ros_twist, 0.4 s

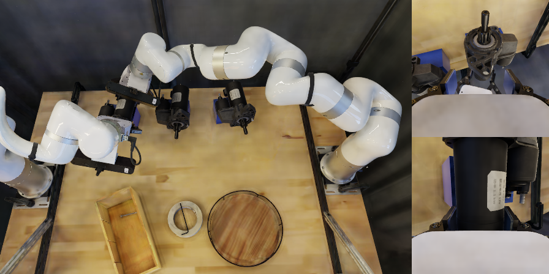R 277 216 98, -9 48 -87, 15 87 47, 63. L 131 210 185, 60 11 -79, 16 96 25, 73. Camera -324 -67 998, 43 -1 -90, -4 -100 -1

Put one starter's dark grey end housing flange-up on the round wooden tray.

right_twist: {linear: {x: 0.000, y: 0.000, z: 0.000}, angular: {x: 0.00, y: 0.00, z: 0.00}}
right_gripper: {position: 0.022}
left_twist: {linear: {x: 0.044, y: 0.005, z: -0.060}, angular: {x: 0.00, y: 0.00, z: 0.00}}
left_gripper: {position: 0.074}
